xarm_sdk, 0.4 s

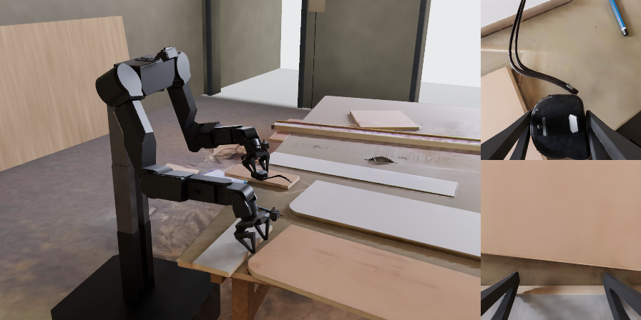R 557 -313 23, 36 -4 -93, -13 -99 0, 92. L 412 161 73, 46 -32 -83, -57 -82 0, 56. Camera 982 -1669 829, -32 88 -34, 94 34 0
right.set_servo_cartesian([556.9, -312.7, 22.5, -179.8, -21.0, -7.5])
right.set_gripper_position(782)
left.set_servo_cartesian([412.5, 161.3, 73.2, -179.7, -34.1, -35.0])
left.set_gripper_position(474)

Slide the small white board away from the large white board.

right.set_servo_cartesian([528.7, -310.0, 13.1, -179.7, -20.6, -9.2])
right.set_gripper_position(781)
left.set_servo_cartesian([470.7, 168.4, 82.4, -180.1, -34.8, -32.2])
left.set_gripper_position(130)
